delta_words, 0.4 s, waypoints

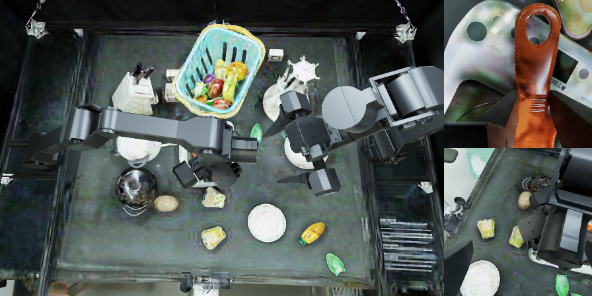R 98 572 157, -72 67 -19, -26 -1 96, 86. L -36 827 204, -3 100 0, -83 -2 -56, 19. Camera 878, -1 96 29, 100 1 0

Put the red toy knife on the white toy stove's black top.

R right 0 tipaway 0 L down 3 away 1 tipaway 0 close 19
